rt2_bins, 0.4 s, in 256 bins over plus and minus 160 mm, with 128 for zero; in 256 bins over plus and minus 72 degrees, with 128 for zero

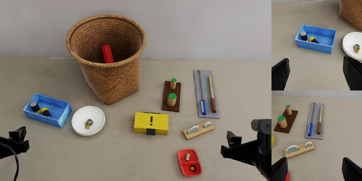R 257 -295 208, 82 1 -58, 2 -100 0, 70. L 258 299 211, 82 0 -57, 0 -100 1, 69. Camera -15 -27 723, 63 1 -78, 2 -100 0

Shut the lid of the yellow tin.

0 129 128 129 128 128 128 76 128 128 128 128 128 128 77
